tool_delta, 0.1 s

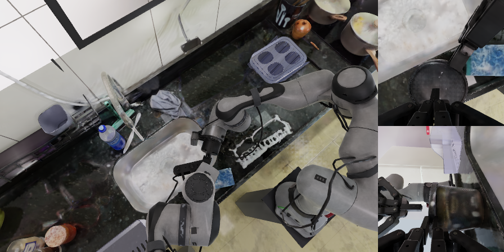R 49 939 88, -31 2 -95, 1 100 2, 10. L 25 903 32, 1 100 0, 98 -1 22, 0. Camera 1027, 0 95 32, 100 0 0

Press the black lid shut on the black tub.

R500500500500500500522 L500500500500500500500
